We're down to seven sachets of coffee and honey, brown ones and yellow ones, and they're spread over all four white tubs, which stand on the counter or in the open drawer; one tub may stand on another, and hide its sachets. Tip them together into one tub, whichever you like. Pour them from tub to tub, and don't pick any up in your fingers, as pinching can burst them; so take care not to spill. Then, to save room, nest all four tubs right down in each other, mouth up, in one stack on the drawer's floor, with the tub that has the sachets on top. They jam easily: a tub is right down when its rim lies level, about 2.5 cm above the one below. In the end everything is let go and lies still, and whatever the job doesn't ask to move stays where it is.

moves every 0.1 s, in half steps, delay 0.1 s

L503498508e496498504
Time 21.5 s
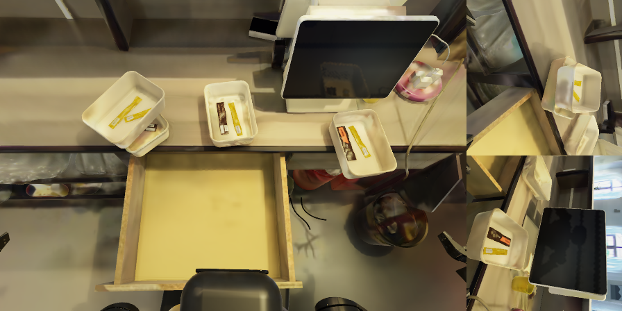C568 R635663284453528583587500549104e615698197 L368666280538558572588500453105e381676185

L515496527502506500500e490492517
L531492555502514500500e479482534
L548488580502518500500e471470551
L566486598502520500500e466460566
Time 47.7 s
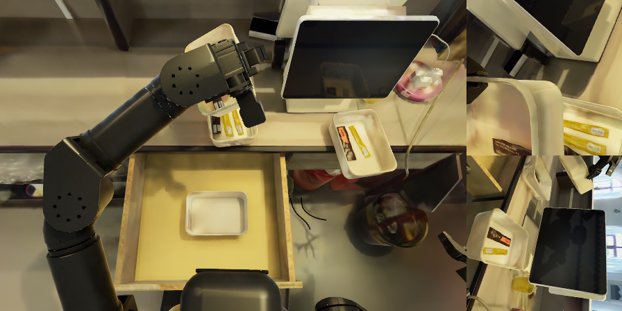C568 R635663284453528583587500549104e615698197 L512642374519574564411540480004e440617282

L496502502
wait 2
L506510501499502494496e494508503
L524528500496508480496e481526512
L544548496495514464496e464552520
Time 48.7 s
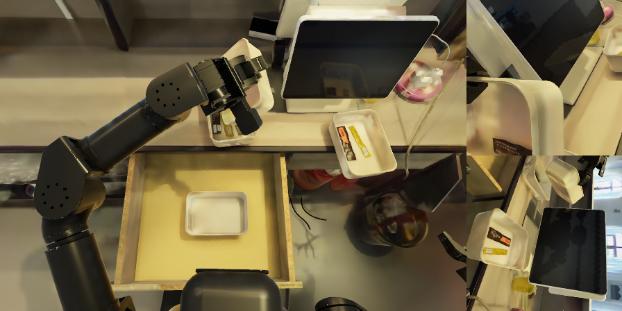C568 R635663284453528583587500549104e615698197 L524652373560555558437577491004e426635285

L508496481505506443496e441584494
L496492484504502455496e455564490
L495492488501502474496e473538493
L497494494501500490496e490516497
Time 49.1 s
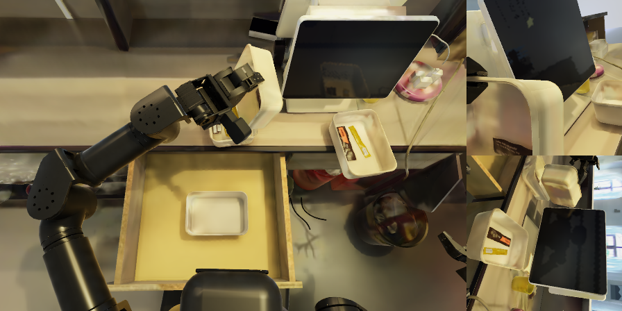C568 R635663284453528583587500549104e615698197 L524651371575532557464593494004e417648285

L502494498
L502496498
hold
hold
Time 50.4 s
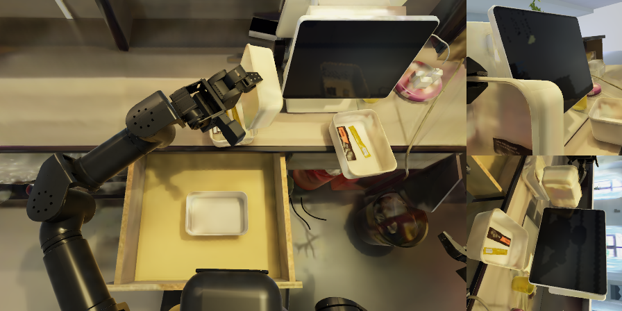C568 R635663284453528583587500549104e615698197 L522651371581517556481598498004e413656283

L467520493504504453496e470564477
L453522492503502451496e467566473
L443520489503500451496e469564469
L435520488504498453496e470560465
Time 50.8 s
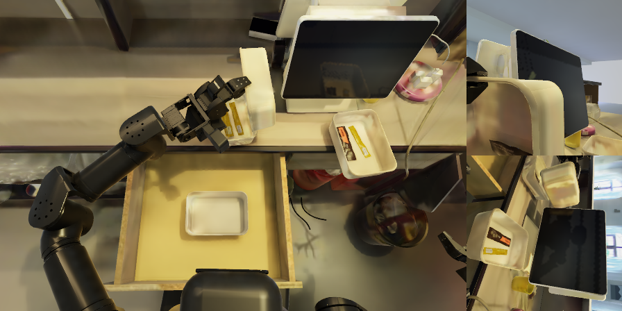C568 R635663284453528583587500549104e615698197 L515653370583489555512599502004e407666279

L434520486504496457496e473552466
L438518486503496464496e477542468
L452514486501496474496e484530475
L471510491500498484496e491518485
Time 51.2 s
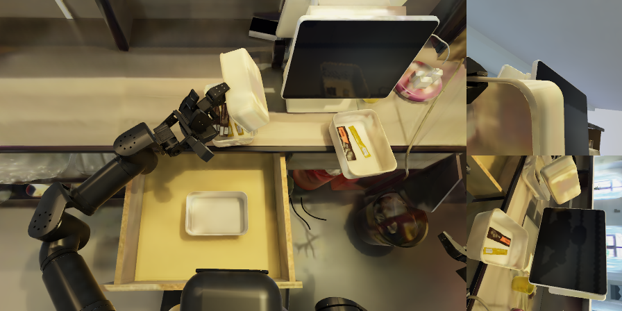C568 R635663284453528583587500549104e615698197 L501657367574464557540592506004e402676272

L489504495499500494496e497508494
hold
hold
hold
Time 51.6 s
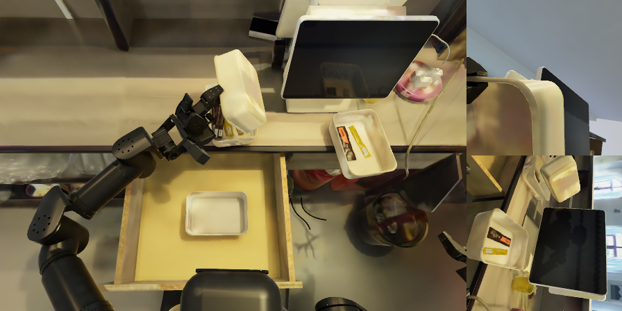C568 R635663284453528583587500549104e615698197 L499657367572461557544590507004e401678271

hold
L509494487504504502496e498498500
L532476453513514509496e494488501
L559458404526528522496e486472501
L579454356539540534496e480456500
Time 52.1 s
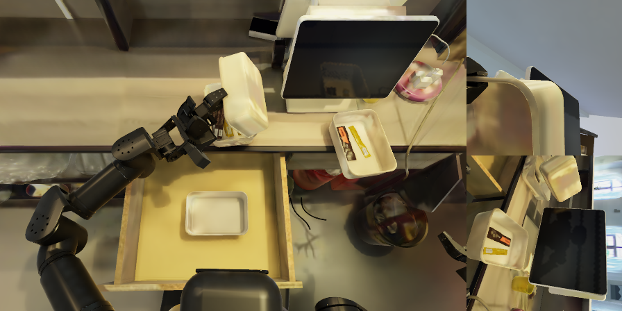C568 R635663284453528583587500549104e615698197 L505653357580462546538592511004e399674270

L583472317551546545496e476446496
L572504292556552555496e471440493
L549546280560554565496e469436487
L514586294565550572496e468434481
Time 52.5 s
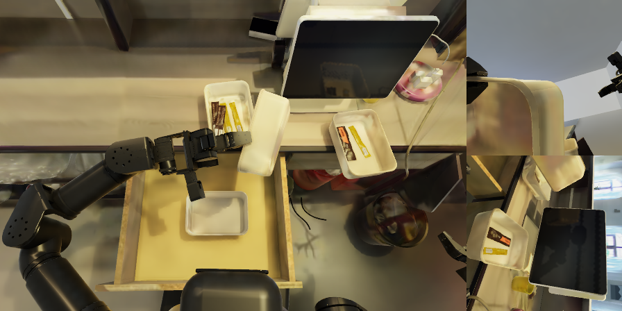C568 R635663284453528583587500549104e615698197 L518653322598483507513593536004e395665269

L479618321568544576496e467436473
L444634359568538576496e467440469
L416634404565530572496e471446467
L400620445563524566496e472452464
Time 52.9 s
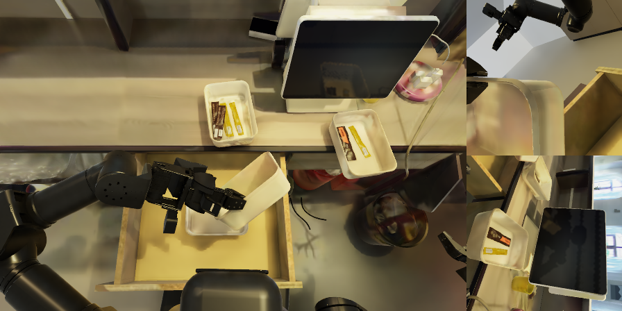C568 R635663284453528583587500549104e615698197 L511678288590541484485563576004e389653264

L397598478556518559496e479460468
L407572499547512550496e483470473
L429546509536506537496e488480479
L459522508522504520496e493488487
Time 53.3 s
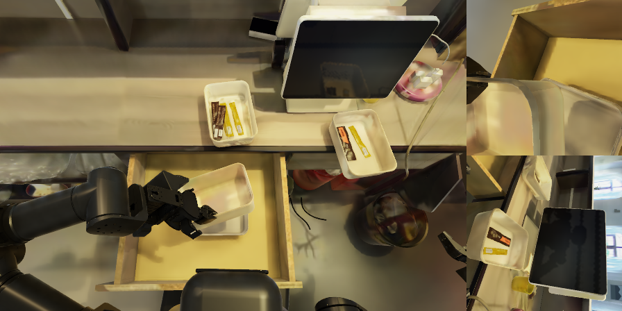C568 R635663284453528583587500549104e615698197 L490698285562579500476518595004e384646258

L482508504509502507496e495494492
L496504498
L498502500
hold
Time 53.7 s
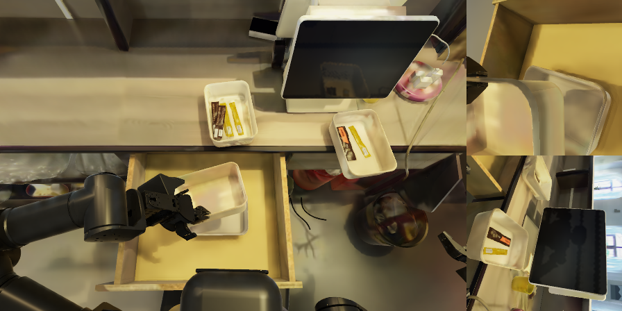C568 R635663284453528583587500549104e615698197 L488699285559580503477514596004e384644257

hold
L501522492509506507496e507496509
L505564467526524524496e523492532
L511586443537542533496e539486549
L507568443531538525496e534488539
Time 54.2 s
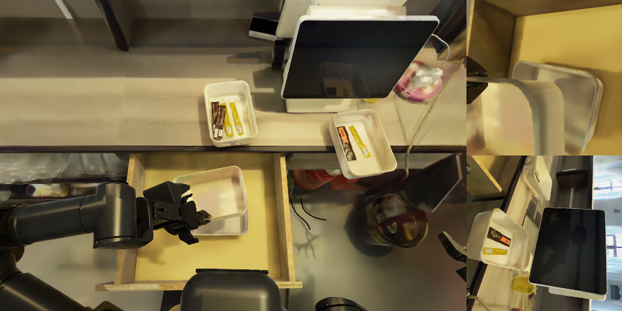C568 R635663284453528583587500549104e615698197 L489709281549587509491495599004e386643260

L501530470513518511496e513494515
L499508492
hold
hold
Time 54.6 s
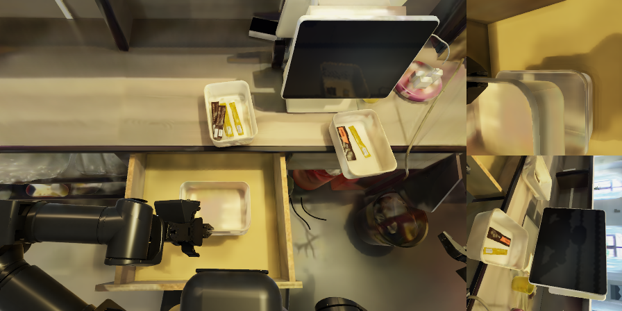C568 R635663284453528583587500549104e615698197 L489713277546588511499489599004e390642264

hold
L500512500
L502524500
L502532496
L502532496
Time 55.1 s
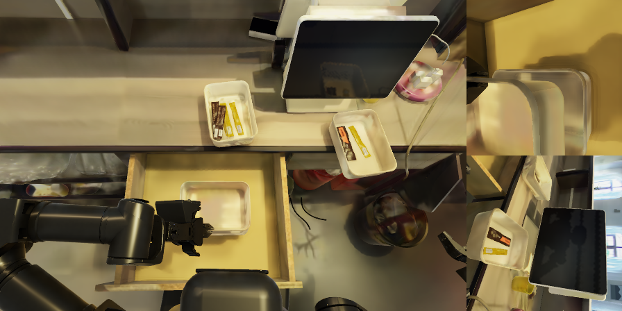C568 R635663284453528583587500549104e615698197 L489716278545588511499488599004e390644265

L502530496
L504530496
L502530496
L502530498498500498496
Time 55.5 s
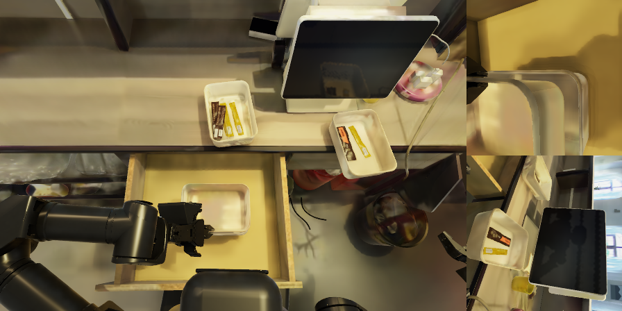C568 R635663284453528583587500549104e615698197 L489722277545588511499488599004e390647266

L502530498
L500530498
L500530498
L500530500
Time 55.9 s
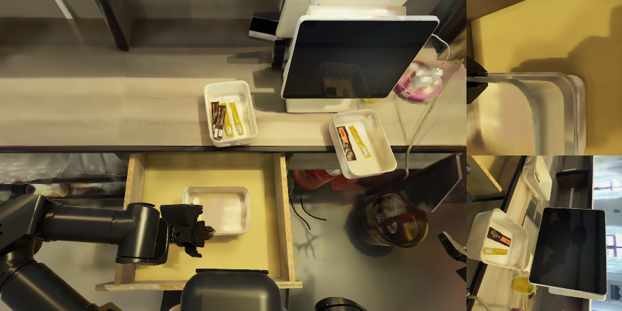C568 R635663284453528583587500549104e615698197 L490728277546588510500488599004e390651266

L500532498
L500526498
L502526498
L502528500
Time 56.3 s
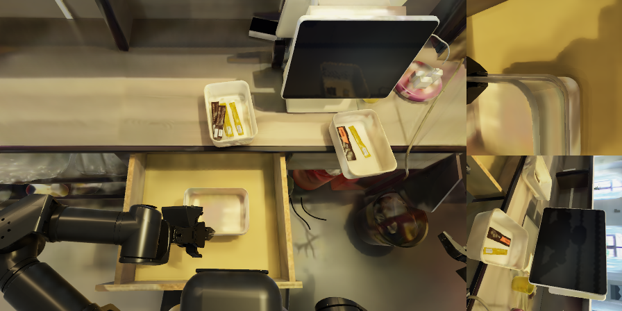C568 R635663284453528583587500549104e615698197 L490734277546588511499488599004e390655266

L500532498
L500524498
L500522498
L500522500
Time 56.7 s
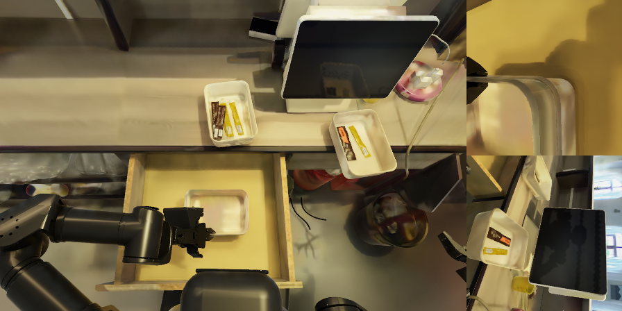C568 R635663284453528583587500549104e615698197 L490739277546588511499488599004e391658266

L500522498
L502516498
L502508498
L498506498
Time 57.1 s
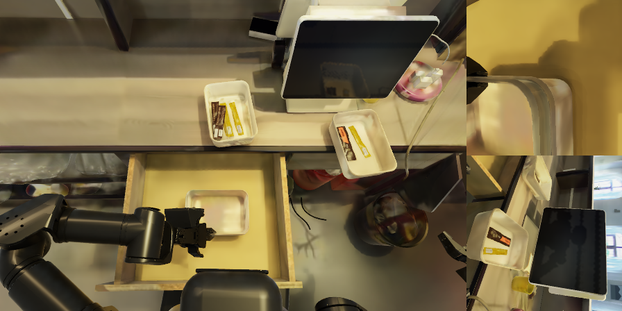C568 R635663284453528583587500549104e615698197 L490741278546588511499488599004e391659267

L498506498498500502536
L498506498498500502536
L498504498498500500528
L498502498498500500510
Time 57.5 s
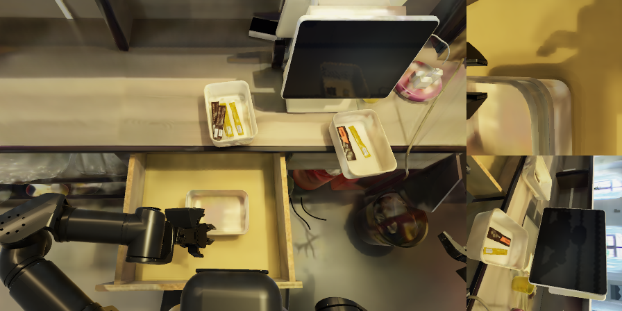C568 R635663284453528583587500549104e615698197 L490742277546588510500489599033e391659267

hold
hold
hold
hold
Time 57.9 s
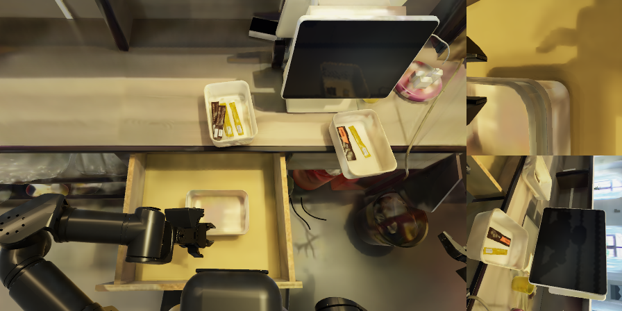C568 R635663284453528583587500549104e615698197 L490742277546588510499489599038e391658266

L500486500
L500474500
L480446506
L459428508
L435426516
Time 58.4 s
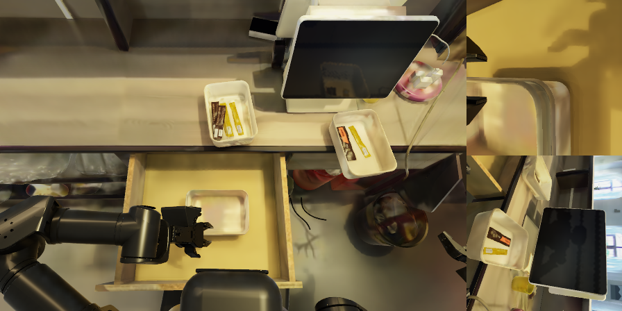C568 R635663284453528583587500549104e615698197 L486735277545589508500491600038e388655262

L419432516
L409438517
L411438515
L411440515
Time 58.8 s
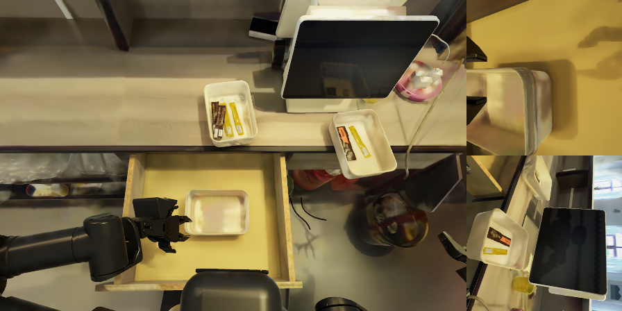C568 R635663284453528583587500549104e615698197 L467720280545589508500491600038e375651238

L413440514
L411440515
L411440517
L410440521
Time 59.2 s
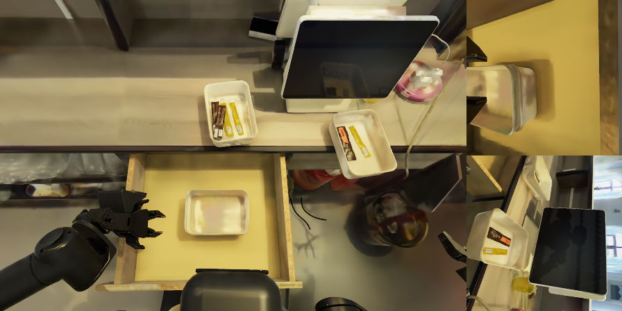C568 R635663284453528583587500549104e615698197 L448708282546589508501491600039e371655215

L407440519
L408440521
L408440521
L435456516
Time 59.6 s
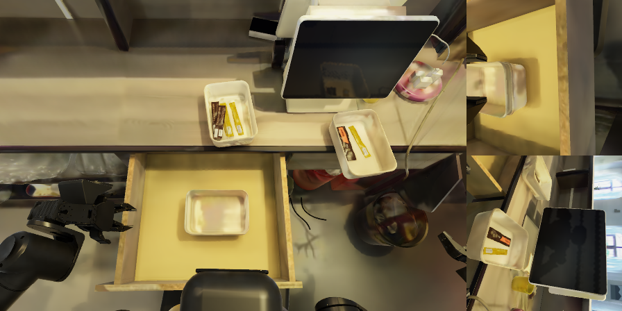C568 R635663284453528583587500549104e615698197 L430697285546589508501491600039e371658204

L459472512
L482488504
L492494503
hold
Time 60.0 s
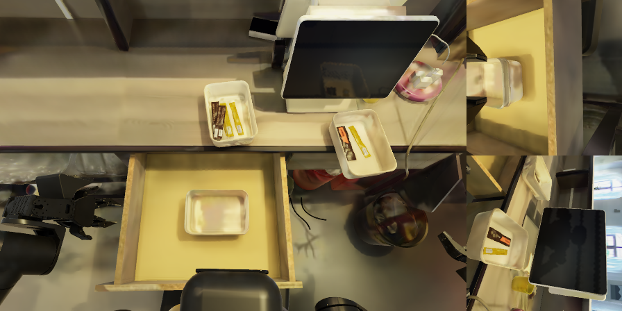C568 R635663284453528583587500549104e615698197 L425694286546588509500490600039e372659202

hold
R497500506500498498500e502498504
R488496521499494492500e511490511
R476494542496486484500e522480524
R462492564494478476500e534468535
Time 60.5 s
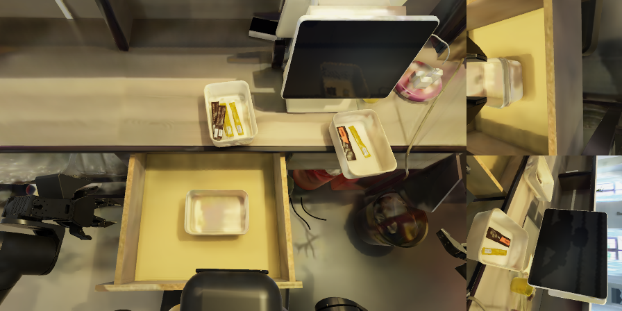C568 R634662286451531582586497552104e617697199 L424693286546588509500490599039e372659202

R447492579493472471500e540458544
R436496587492470463500e543448550
R426504589490466457500e544438556
R420514586487462451500e542428558
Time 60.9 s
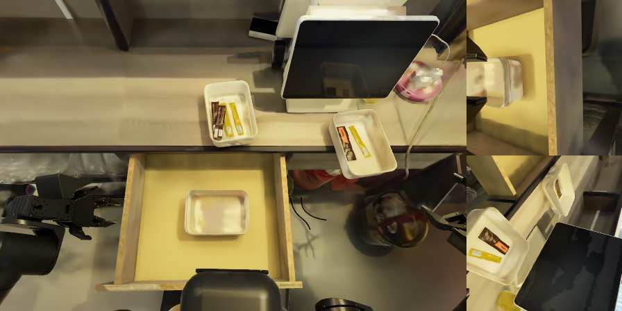C568 R621661304446549568569479570104e626685209 L424693286546588509500490599039e372659202

R419524580485462447500e538418559
R424536570484462443500e532412557
R435546558482464441500e525406554
R452556543480466442500e519402548
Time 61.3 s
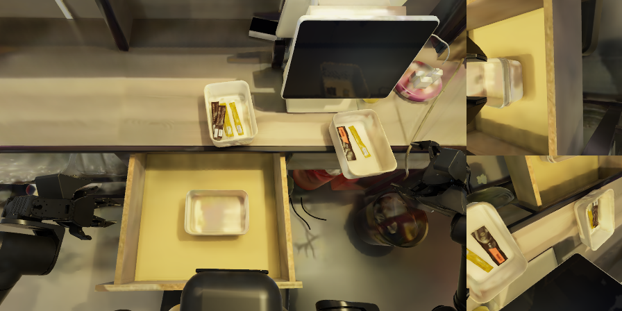C568 R608666318454573550540467585104e632671219 L424693286546588509500490599039e372659202

R473562529478468442500e510402541
R494564517478470442500e503404534
R513560505479474444500e499406526
R529556493477480450500e494414521
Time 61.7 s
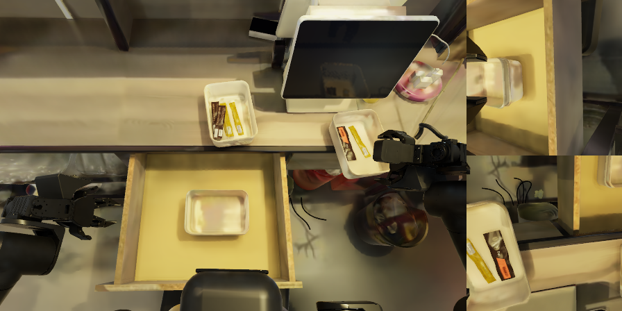C568 R604679323484594529502471596104e634649227 L424693286546588509500490599039e372659202

R539552486478484456500e489424515
R549536483482488462500e489432507
R545524484485490467500e488446505
R537516484488494477500e490460503
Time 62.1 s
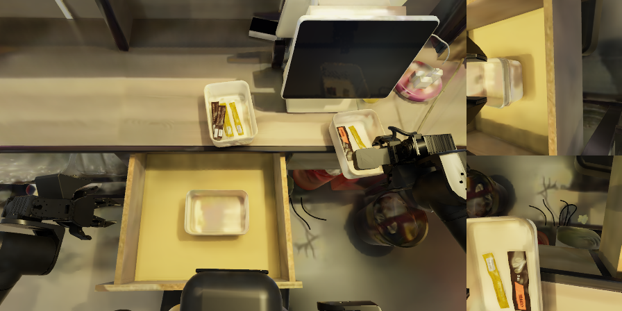C568 R611686321506598517487484598104e632637230 L424693286546588509500490599039e372659202

R523510490493496487500e494476501
R512504495497500494500e498490500
R504500500
hold
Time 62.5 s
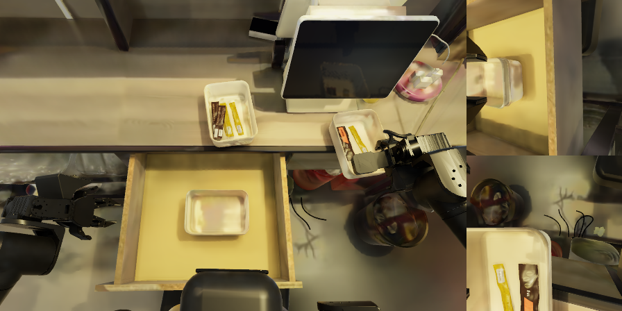C568 R615688319514598513484490598104e631632230 L424693286546588509500490599039e372659202

hold
hold
hold
R500512500500500500480
R500524500500500500480
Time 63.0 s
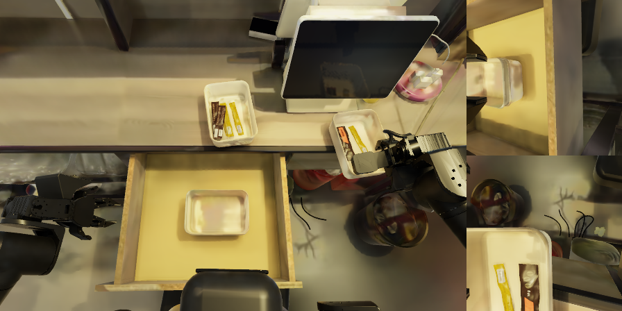C568 R615688319514598513484489598103e631632230 L424693286546588509500490599039e372659202

R500522498498498500485
R500522496498498500460
R500526498500500500461
R498534498500500500471
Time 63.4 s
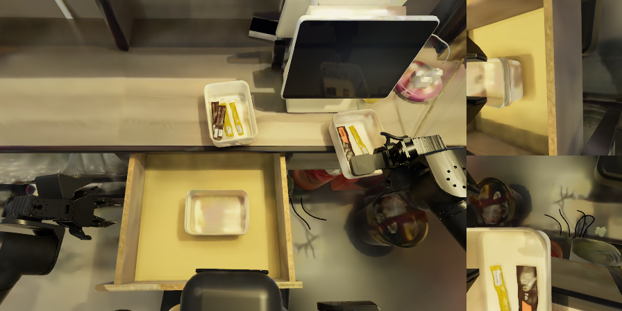C568 R615693319514598513484489598057e631634230 L424693286546588509500490599039e372659202

R500534498498500500490
R500534496498500500491
R500534496498500500492
R498522496498500500495
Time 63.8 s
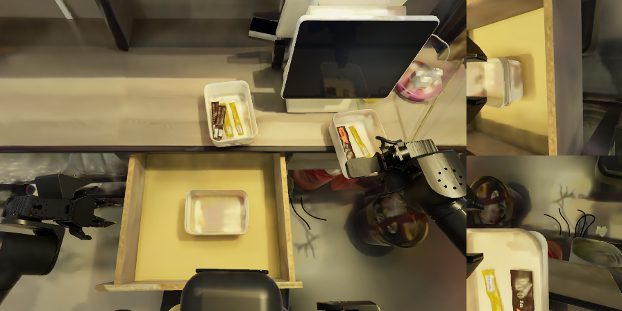C568 R615699319514598513484489598041e632635231 L424693286546588509500490599039e372659202

R500510496498500500460
R500504498500500500460
R500502500500500500472
R500502500500500500492
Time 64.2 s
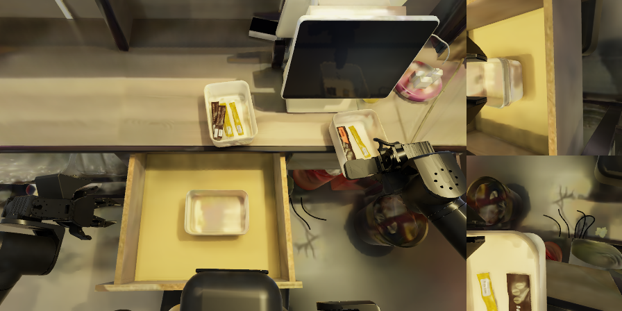C568 R615700319514598513484490598006e632636231 L424693286546588509500490599039e372659202

hold
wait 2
R494492499
R490482497
R465458491
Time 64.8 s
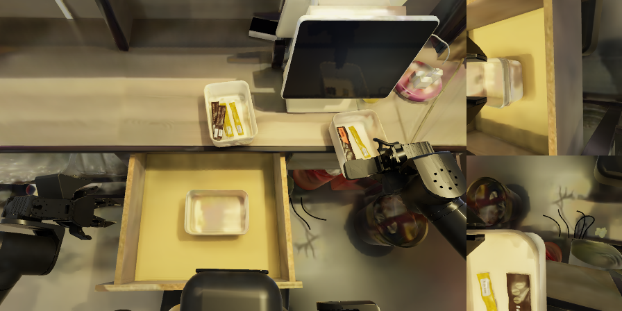C568 R614700319514598512484490598004e632635231 L424693286546588509500490599039e372659202

R445438491
R431428491
R429430489
R426432487
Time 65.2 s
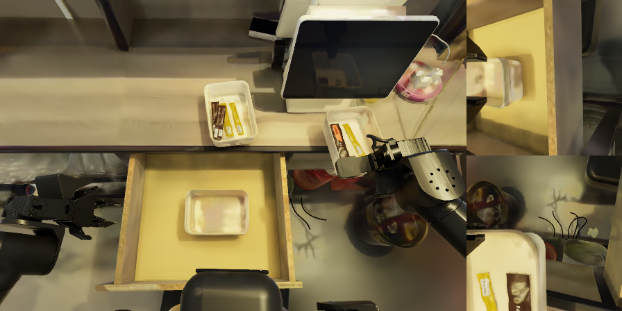C568 R602687315514598512485490598004e629627232 L424693286546588509500490599039e372659202

R426432485
R426432485
R426432487
R428432487
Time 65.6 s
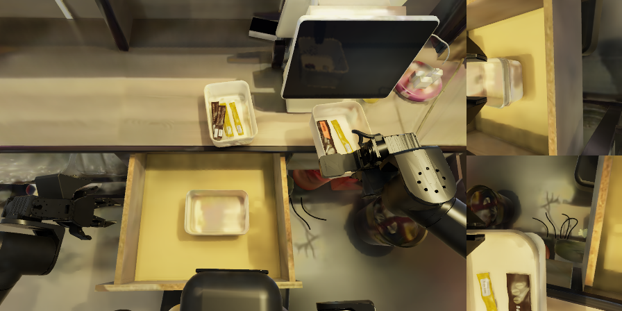C568 R589676312514598512485490598004e624617234 L424693286546588509500490599039e372659202

R426432487
R426432487
R428434487
R449452493
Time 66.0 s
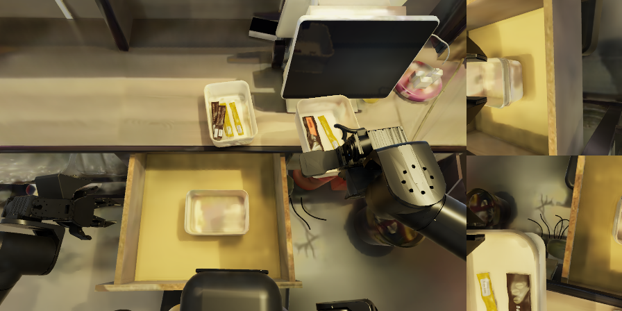C568 R574663309514598512485491598004e617607236 L424693286546588509500490599039e372659202

R470468497e474468499
R486486499e483480496
R496490502
hold
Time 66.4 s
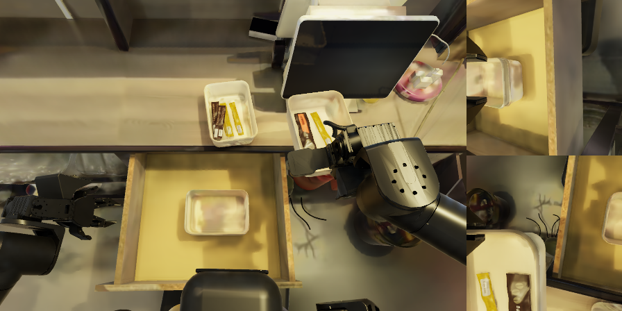C568 R568658308514598512484490598004e612601237 L424693286546588509500490599039e372659202

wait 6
R494502505500498502497e498502504
R477504514501498508497e496502517
R453508529500498516497e489504533
R430512543500496524497e483506550
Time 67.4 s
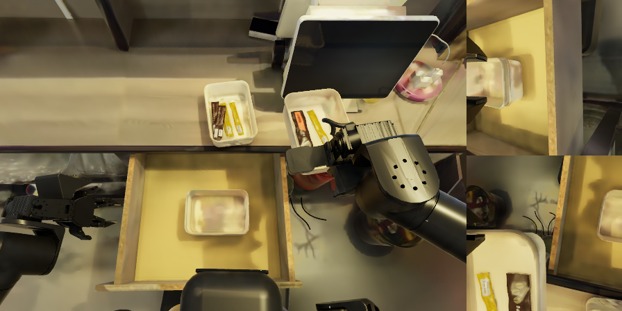C568 R565658310510599513484489598004e611602239 L424693286546588509500490599039e372659202

R407516553499496532497e480512562
R385518557498496538497e475520575
R367518559494498547497e472532583
R355516558491502553497e472544587
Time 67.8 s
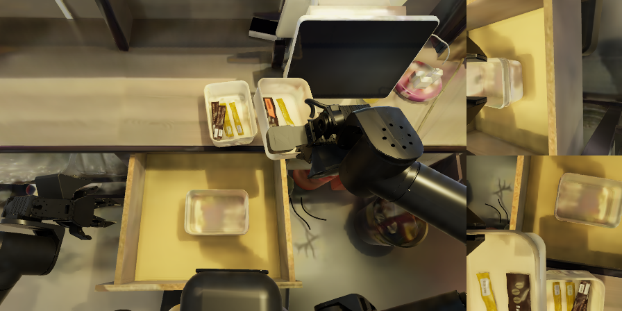C568 R541661322480597512486485598004e606606253 L424693286546588509500490599039e372659202

R351512559489506557497e470556589
R351506555486510562497e470566585
R360500554482516562497e471574579
R377494554478520560497e473582571
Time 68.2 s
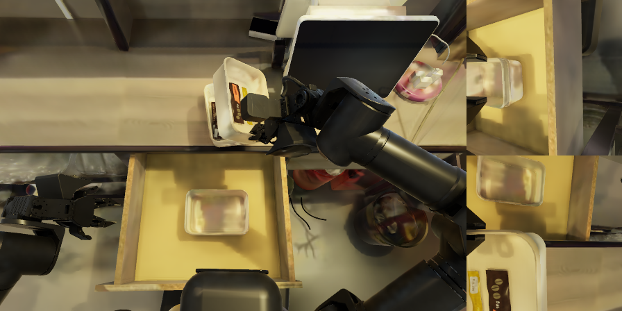C568 R514661333446584509497488599004e601615268 L424693286546588509500490599039e372659202

R397492554474522559497e476584561
R419494556473524555497e479584550
R443496554474524547497e482578538
R460498546475522537497e485566528
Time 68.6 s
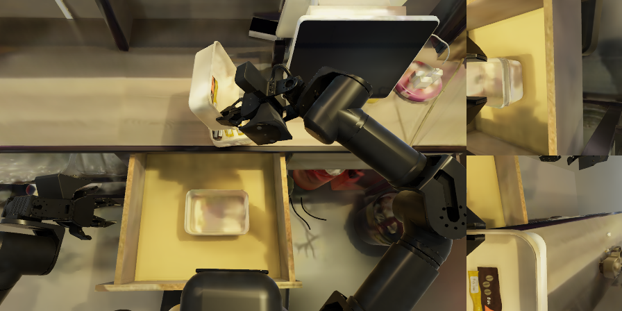C568 R494659345417555509517510598004e596631280 L424693286546588509500490599039e372659202

R475500537481518528497e488550519
R488502521488510517497e493532511
R497502508495504507497e496514504
hold
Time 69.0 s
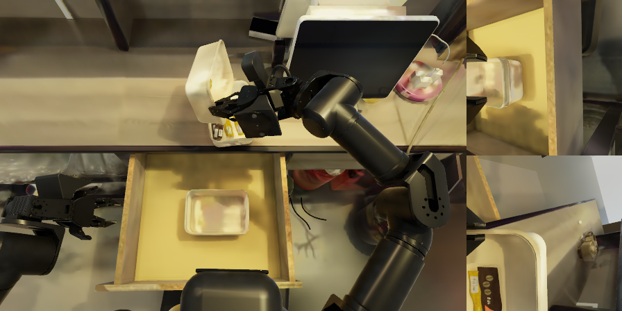C568 R491659350412545512524522595004e594639283 L424693286546588509500490599039e372659202

hold
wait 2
R496500498500498504497e500506502
R490504499499496514497e504522502
R485508495497494526497e508542501
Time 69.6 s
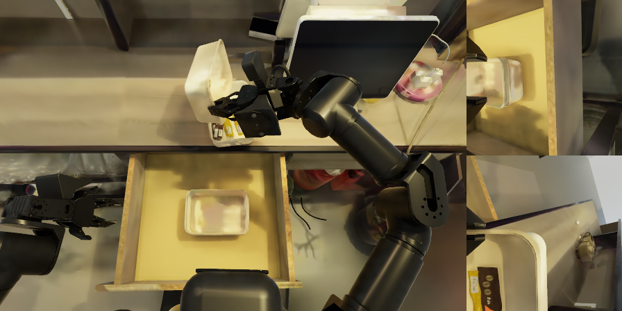C568 R489658350409541511521522595004e595642283 L424693286546588509500490599039e372659202

R487514495495492535497e514562499
R493516495496494543497e518576494
R504516496497496551497e521586488
R520518494497498553497e522590480
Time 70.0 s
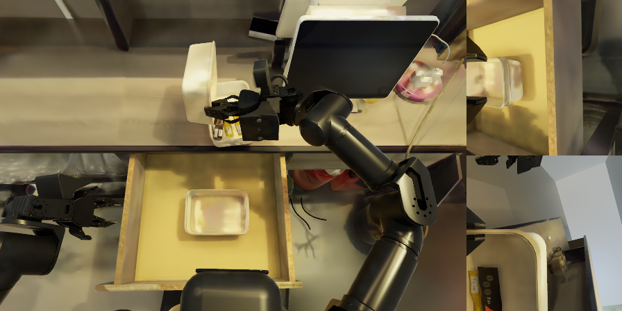C568 R487658349401511506508528596004e598655281 L424693286546588509500490599039e372659202

R534522495499502550497e522588474
R546522494500506546497e521582468
R552524493500508542497e521572466
R552524493501508534497e517560468
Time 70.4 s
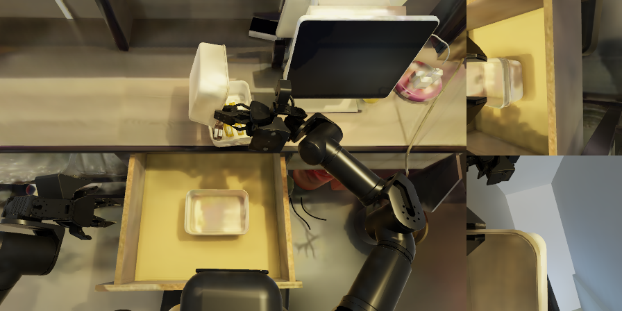C568 R495660348403477508502528596004e602670277 L424693286546588509500490599039e372659202

R542522494500508524497e511546473
R528514495499504514497e508528483
R512506495501502506497e503510494
R504500500
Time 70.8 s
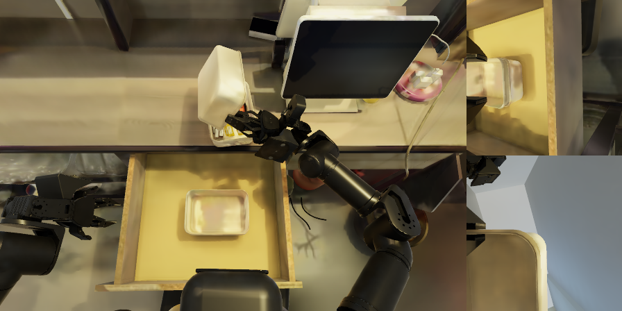C568 R501663348407466512502528596004e603677273 L424693286546588509500490599039e372659202

hold
hold
hold
hold
